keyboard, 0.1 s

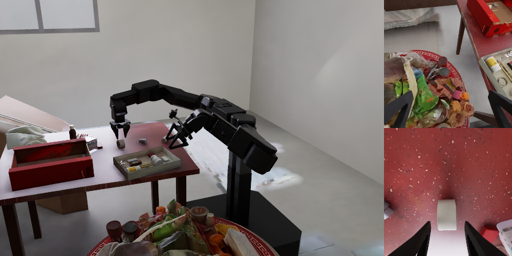R -405 710 1801, 0 100 1, -83 0 -55, 45. L -93 547 1321, -78 61 -15, -19 0 98, 99. Base. Camera 803, 0 34 94, 100 0 0

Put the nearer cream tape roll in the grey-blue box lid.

R> a1 r2 w1 q1 z2
